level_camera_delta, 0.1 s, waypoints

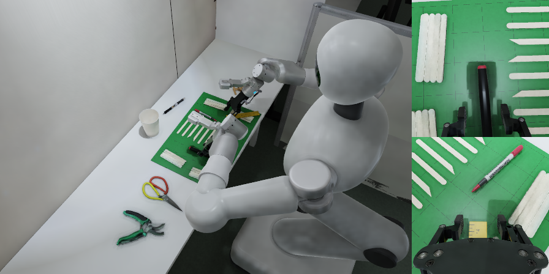R 106 1089 970, -55 83 -11, -19 1 98, 46. L -11 1077 751, -44 86 24, 46 -1 89, 45. Camera 1131, 0 80 60, 100 0 0

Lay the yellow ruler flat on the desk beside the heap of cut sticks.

R502509502501499496500 L506513499500498500499
